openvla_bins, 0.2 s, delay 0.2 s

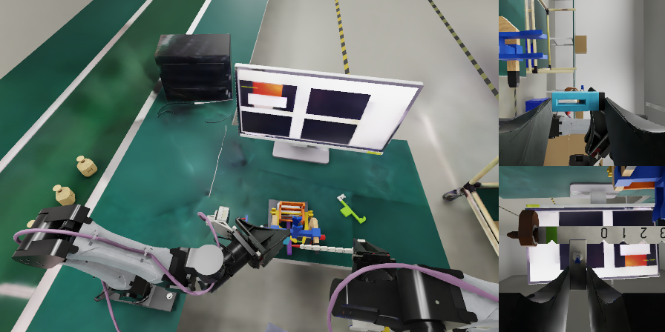R 242 176 610, 3 -8 100, -100 -9 2, 16. L 74 165 643, 75 -51 41, 2 -60 -80, 51. Camera 869, 0 -61 -79

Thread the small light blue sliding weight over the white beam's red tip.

128 128 128 127 128 128 0 128 128 128 128 128 128 25
